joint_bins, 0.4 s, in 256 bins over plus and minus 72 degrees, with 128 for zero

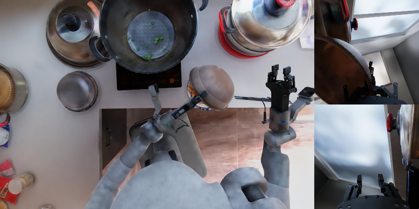R joints -57 10 46 -115 131 35 39, 248 -472 254, 90 -3 44, 45 8 -89, 33. L joints -4 7 61 -98 -97 12 -16, 263 -248 187, 30 -89 35, -14 32 94, 4. Camera 279 -107 770, 1 4 -100, -35 -94 -4

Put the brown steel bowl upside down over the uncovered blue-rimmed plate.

128 128 128 128 128 128 128 118 128 126 130 136 131 126 121 7
